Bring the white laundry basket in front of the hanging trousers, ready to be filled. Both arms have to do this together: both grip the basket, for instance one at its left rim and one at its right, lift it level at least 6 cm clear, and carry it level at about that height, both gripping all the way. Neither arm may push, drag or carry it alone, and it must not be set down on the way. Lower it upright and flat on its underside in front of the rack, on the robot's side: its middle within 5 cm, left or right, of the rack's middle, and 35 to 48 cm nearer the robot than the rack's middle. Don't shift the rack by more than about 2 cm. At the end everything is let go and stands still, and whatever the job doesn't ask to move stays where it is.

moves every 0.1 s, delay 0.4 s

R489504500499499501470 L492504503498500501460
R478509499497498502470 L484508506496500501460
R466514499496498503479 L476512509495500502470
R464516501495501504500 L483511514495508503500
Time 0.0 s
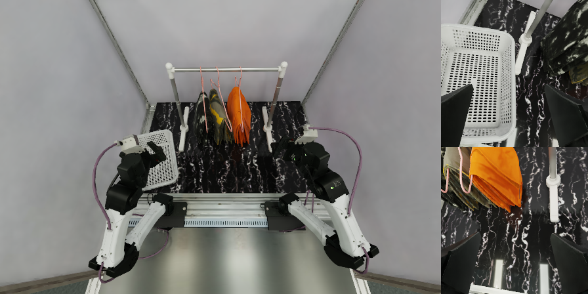C559 R558656345482531593596525511085 L421658340484530594595477523086

R466515503496505505500 L492509520496516503500
R480507505498508505500 L502502519499518504500
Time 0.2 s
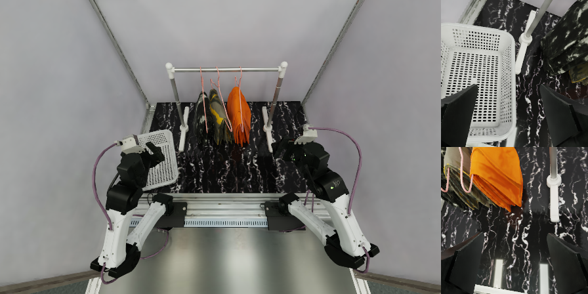C559 R555657344477532592596525515056 L417660340478532592593478530048

R479504506499508506500 L498500518500516505500
R476503506500507508500 L494499516501514506500
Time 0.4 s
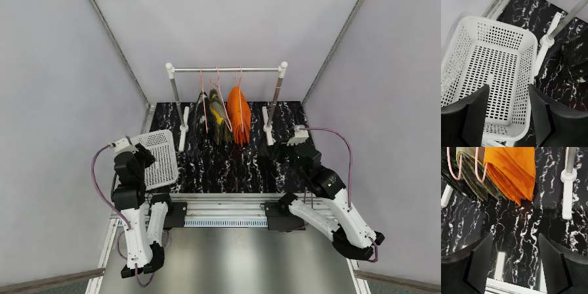C559 R547661342471537589595525521056 L409663339469538587589479541045

R467505504499505508500 L484501515500509506500
R472504504500504507500 L484501513500506506500
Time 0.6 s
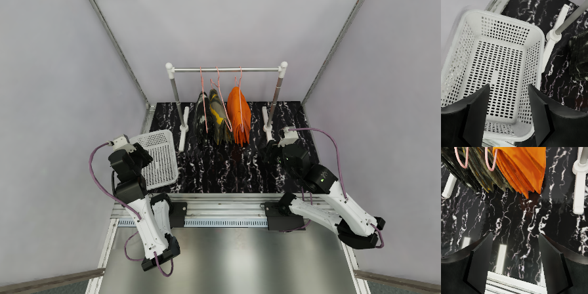C559 R540665342470541586595525520056 L407667342475543587591480536045

R472504504499504507500 L486502513499507506500
R471504504499504508500 L486501512499507507500
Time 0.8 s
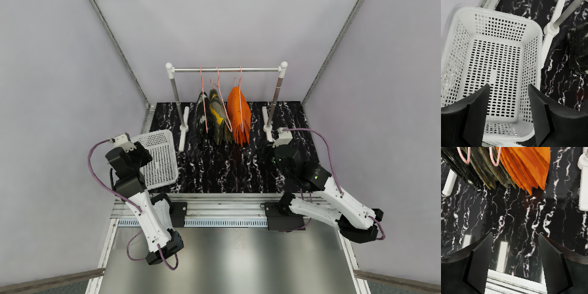C559 R536666342471542586594527519056 L405668344478544587593482532045

R464504502499503509500 L480501512499505507500
R470502503500503508500 L483500510500504506500
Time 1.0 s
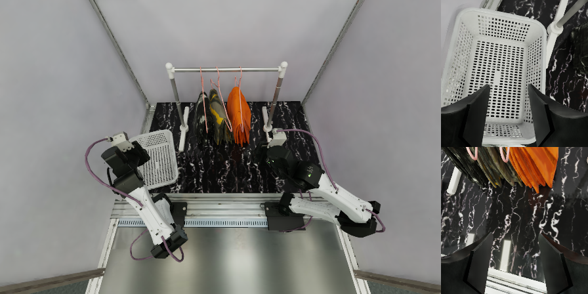C559 R531669342469544584594527520056 L402670345478547586593483534045

R469502504500503508500 L483500511500504506500
R468502504500503509500 L483500510500504507500
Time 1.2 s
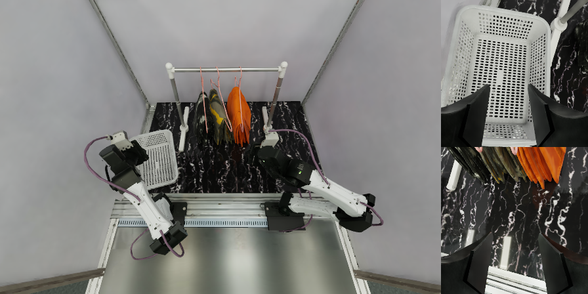C559 R526671342470546583594528519056 L401671346480549585594484531045

R461504503499502509500 L480501511499504507500
R469502503499502508500 L484499509500503507500
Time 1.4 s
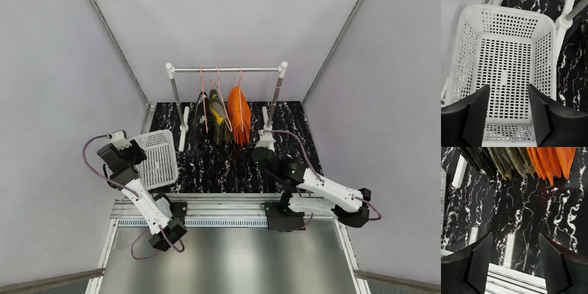C559 R520674341467548582593529520056 L397674347480552583594486531045

R468500504499502508500 L484499509499503507500
R465497503499502510500 L483499509499503507500
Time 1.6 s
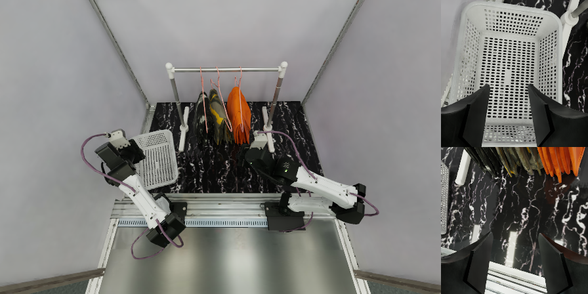C559 R516675342466548581593531520056 L395675348481554582594487531045

R456498502498500511500 L480500509498503508500
R463494502499500510500 L482497507499502508500
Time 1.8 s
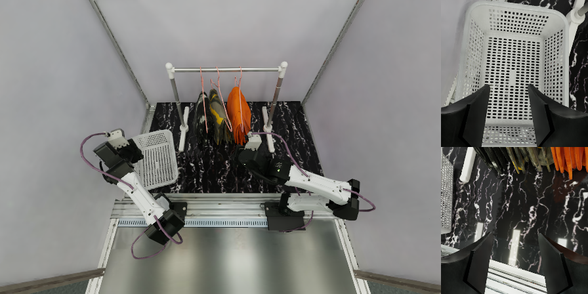C559 R510679341465551579593532520056 L392677349480556581594489531045

R461491502499500512500 L481496507499501509500
R458489502498499513500 L480495507499501509500
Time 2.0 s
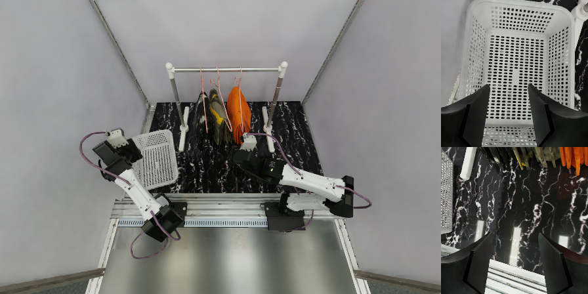C559 R506682342465551578592533519056 L391679350481558579595490530045

R450491502497498513500 L477497507498500510500
R458491501498498511500 L479495507499500509500
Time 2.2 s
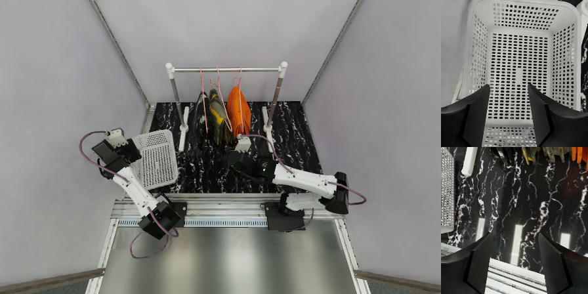C559 R500686341465554577592533519056 L388682351482561577595491529045

R458493501497498511500 L479494506499500509500
R457492501497498512500 L479493506499500510500
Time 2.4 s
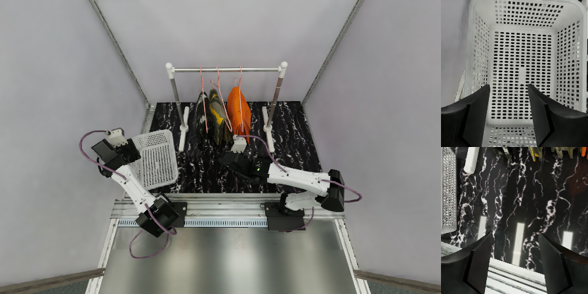C559 R496687342463554576591536519056 L387684351482563576596493528045

R450493503496497512500 L476495507497500510500
R458492502497498511500 L479492506499500510500
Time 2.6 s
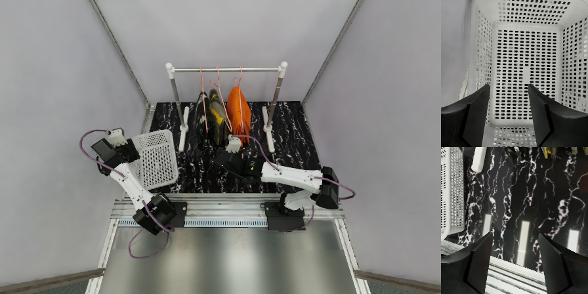C559 R490689342461555574591538519056 L385686352482565573596495528045

R458493502497497511500 L479491507498500510500
R456492502497497511500 L480490507498500511500
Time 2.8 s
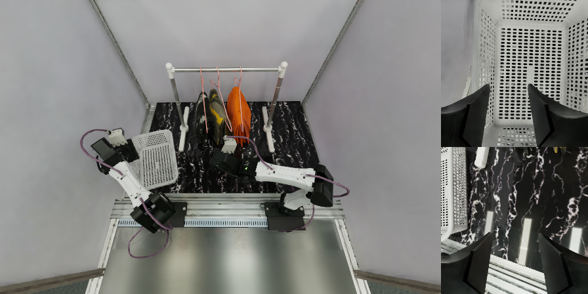C559 R485691342459556572590540520056 L383688352481567572596496528045

R449493504496497512500 L478493507497500511500
R457492503497498511500 L480491506499500510500
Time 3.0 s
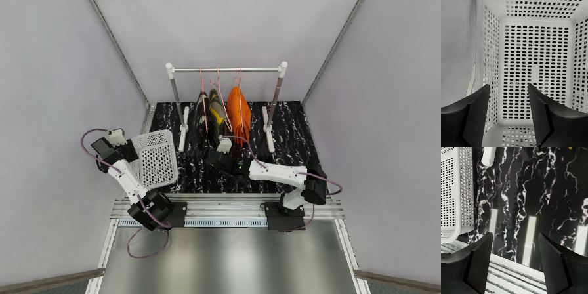C559 R478694343457558569589542520056 L381691352481570569596499528045

R458495504496497511500 L482492506498500510500
R457494505496497511500 L483492507498501510500
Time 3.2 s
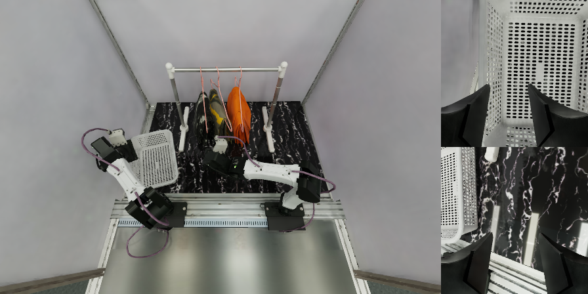C559 R475695343455558568588544520056 L379692352479571567596501528045

R449494508495496512500 L482495507496501510500
R458493507496497511500 L484493508498501509500
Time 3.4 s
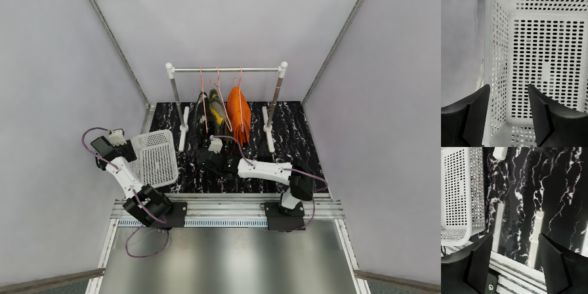C559 R468698344453559565586546520056 L377694352478574564596503529045

R461495508497498510500 L485492507498501509500
R465493511497499510500 L486490507500501509500
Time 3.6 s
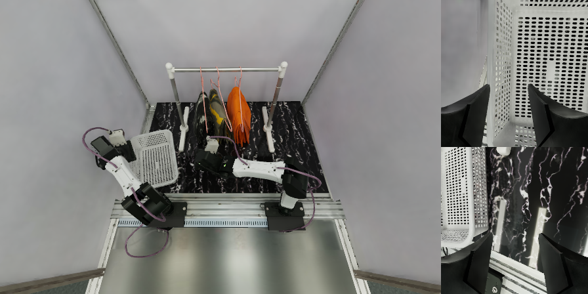C559 R464700343451560563585548521056 L376695352477575562596506529045

R464490515498499510500 L487491507500501509500
R468490516498500509500 L488492507501501508500
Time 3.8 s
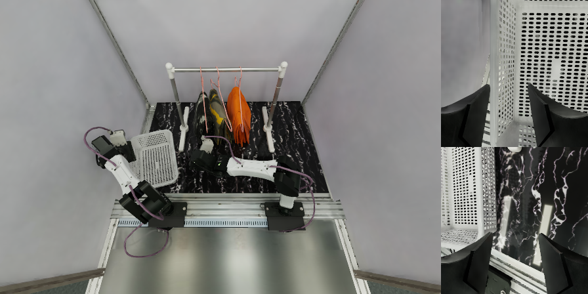C559 R457703344448561560584550521056 L375698352477578558596508528045

R474490514499500508500 L489492507501501508500
R479487511500501508500 L491492506501501507500
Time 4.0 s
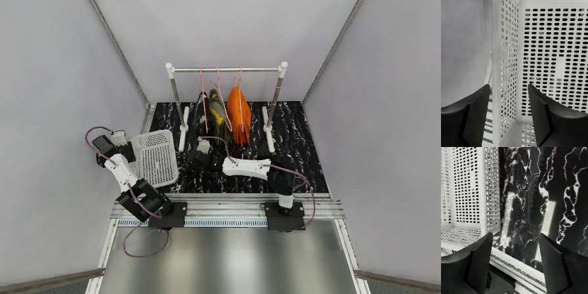C559 R453705344446562557583552522056 L374699351476579557596510528045

R481486510500501507500 L493494506501501506500
R483485511501501507500 L494495505502501505500
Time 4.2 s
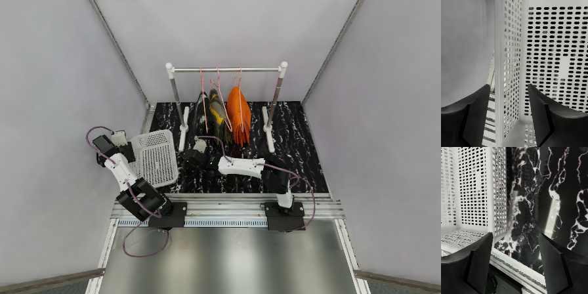C559 R448707346445562556582554521056 L373699352474579556595512527045

R483484512501501507500 L494496505502501504500
R486486512501502506500 L495497504502501504500
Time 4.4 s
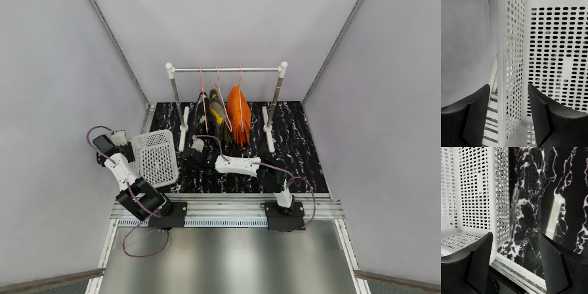C559 R446708347444562555581555521056 L372699352473579555595513527045

R486487512501502505500 L496499503502501503500
R486486512501502505500 L496500502502500503500
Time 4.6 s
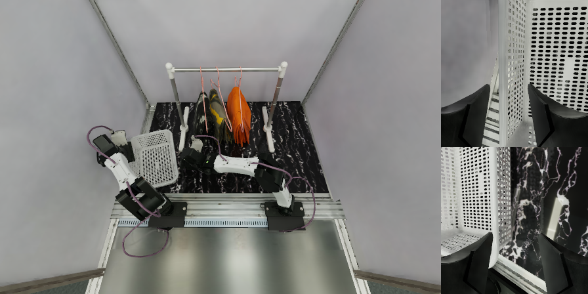C559 R444708347443562554580555521056 L372700352473579555595514527045

R488486510501502505500 L496498502502500503500
R492486509501502505500 L495496503502500504500
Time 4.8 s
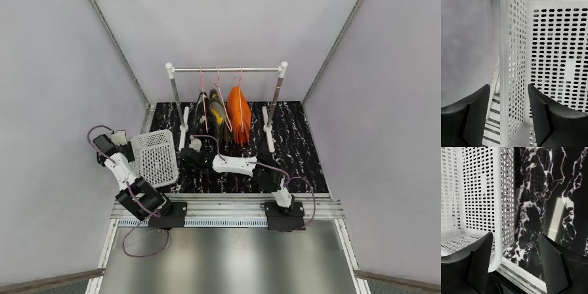C559 R443709348443562554580556521056 L371699352472578556595515527045

R495486508501502504500 L495495503502500504500
R495485508501502504500 L495495503502500504500
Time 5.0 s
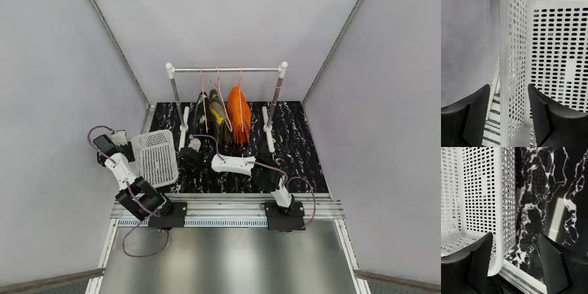C559 R441709348442561554580556521056 L371700352473579555595515526045

R495485508501502504500 L496495502502500503500
R495485507501502504500 L496495502502500503500
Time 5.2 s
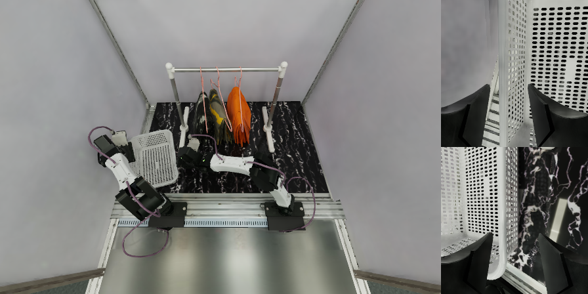C559 R440709349442561554580556521056 L371701352473579555595515526045

R496485507501502504500 L496495502502500503500
R496486507501502504500 L496495502501500503500
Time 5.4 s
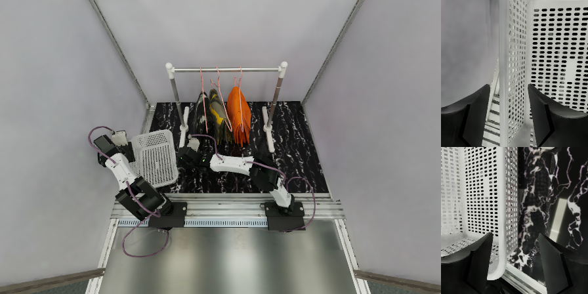C559 R440709349442561554580556521056 L371701352472578556595515526045

R496486507501502504500 L496495502501500503500
R496486507501502504500 L496495502501500503500
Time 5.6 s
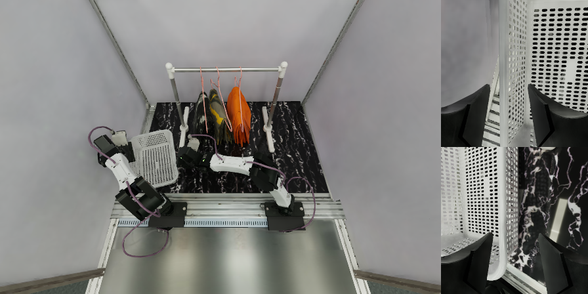C559 R440709349442561554580557521056 L371701352472578556595515526045

R496486507501502504500 L496495502502500503500
R496486507501502504500 L496495502502500503500
R496486507501502504500 L496495502502500503500
R497489505501502503500 L497495502501500503500
R498494502 L497495502
R499497501 L497496502
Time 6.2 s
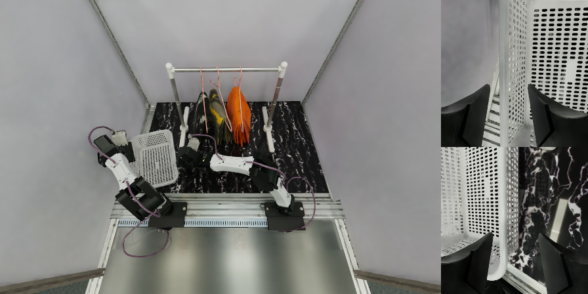C559 R440708349442560554579557521056 L371701352472578556595515526045

R499497501 L498496502
R499497501 L499496502
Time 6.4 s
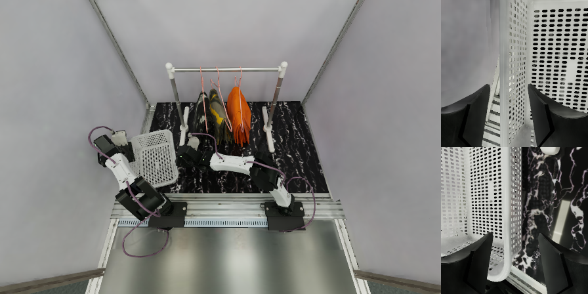C559 R439706351441559555578559521056 L371701352472578556595515527045

R499497501 L499496502
R499498500 L499496502
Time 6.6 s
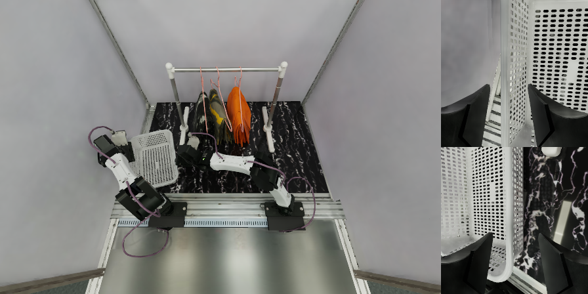C559 R439706351441559555578559521056 L371701352471578556595516527045

R500498501 L499496502
L499496502
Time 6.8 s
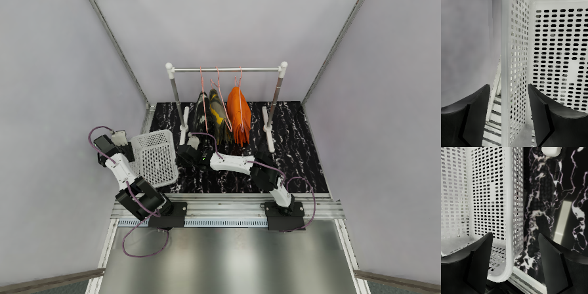C559 R439706351441559555578559521056 L370700352471578556595516527045

L499496502
L499496502
L500497502
L500497501
L501497501
L501498501
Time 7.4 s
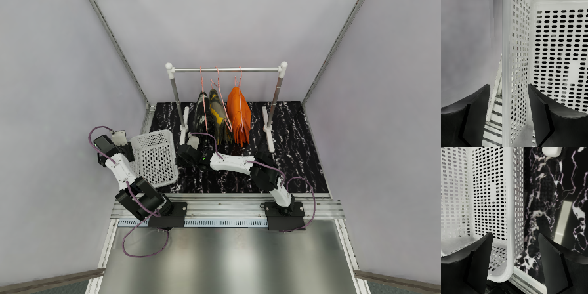C559 R439706351441559555578559521056 L370700353471578556595517527045

L501497501
R494502504 L498506503501501500500
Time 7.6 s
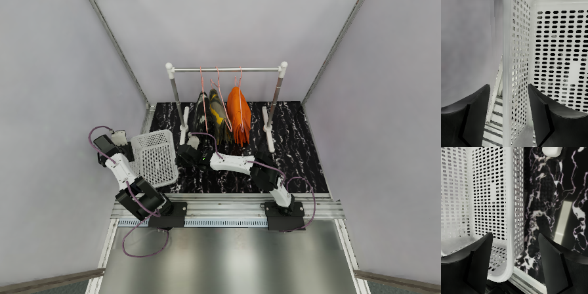C559 R439706351441559555578559520056 L370700353470577556595517527045

R488506507500500502500 L495515504
R480512512 L493527507502502500500
R478519513 L491534507
R483518511 L493527507
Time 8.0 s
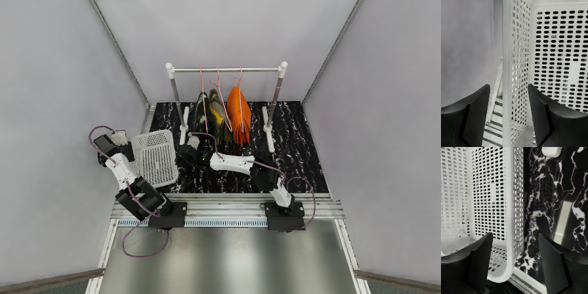C559 R439706351441559556578559520056 L370700353470577556595517527045

R486515509 L492520509
R488511508 L492515509504501501500
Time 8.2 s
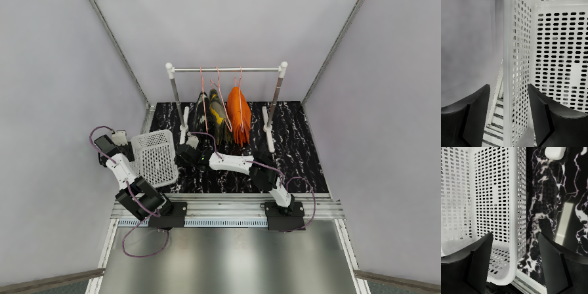C559 R436706352440558556577560521056 L369703353470577557595518526045

R486507508 L493516508503501500500
R488509507 L495518506
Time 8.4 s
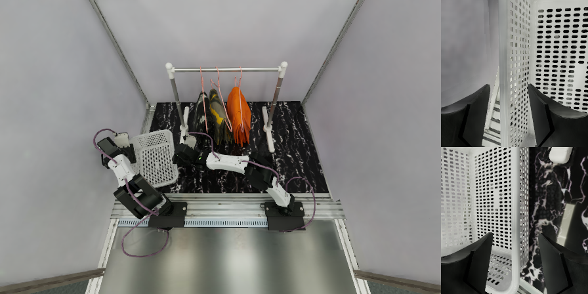C559 R433710354441558556578560520056 L369709354471578555595517525045

R492510504 L496513505
R493510503 L497510505
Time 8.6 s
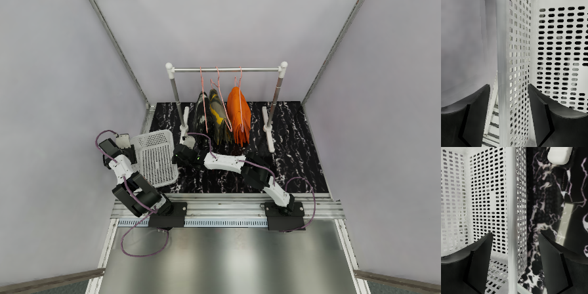C559 R432712355441558556578560520056 L368711355470577556595519525045

R493508502 L498510504
R492508503 L498512503
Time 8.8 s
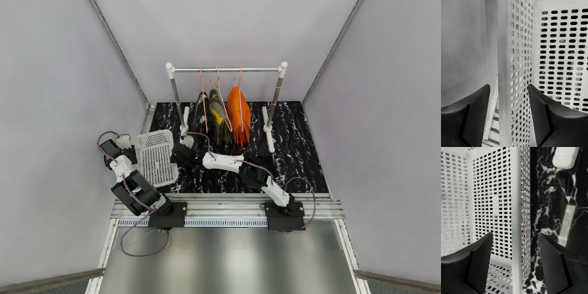C559 R430713357441557557577560520056 L367714356470577556595519525045

R493509503 L499514502
R494510503 L499513502
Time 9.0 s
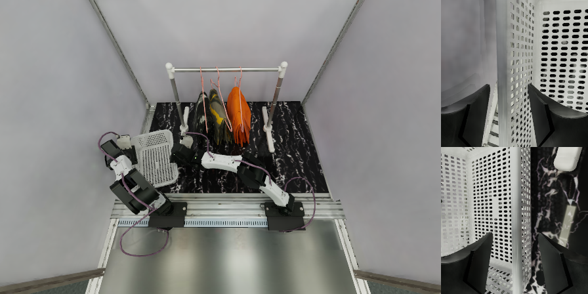C559 R429714357441558557578560519056 L366715356470577557595519525045

R496508502 L500509502
R498506501 L500506502
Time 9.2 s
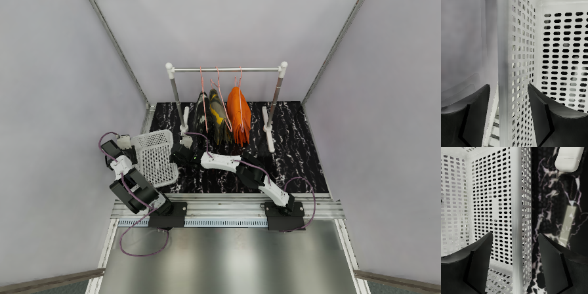C559 R427714358441557557577561520056 L366716357469576557595520525045

R500505499 L501504501
R499504499 L502505500
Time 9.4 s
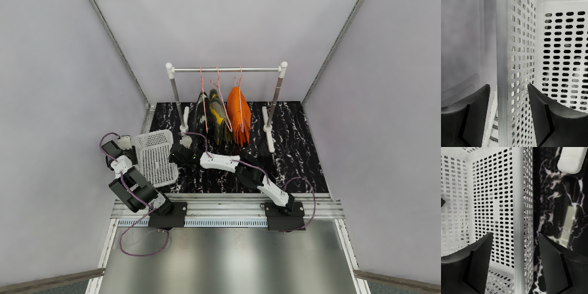C559 R427715359441557557577561519056 L366718357469576557595519525045

R499504498 L502505500
R499504498 L502505500
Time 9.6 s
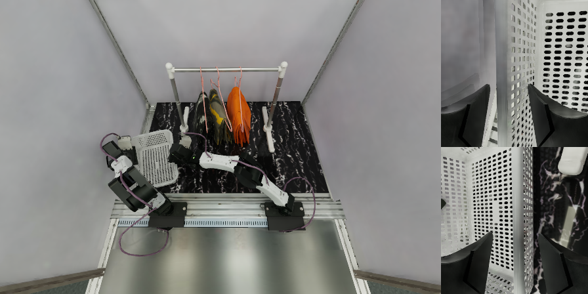C559 R426716359441557557577561519056 L365718357469576557595520525045

R500504498 L502505500
R500504498 L502505500
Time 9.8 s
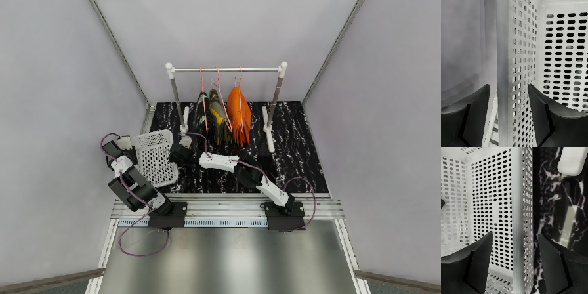C559 R426716359441557557577561519056 L365718357469576557595520525045

R500505498 L502505500
R500504498 L502504499
R500504498 L502503500
R500505498 L502501500
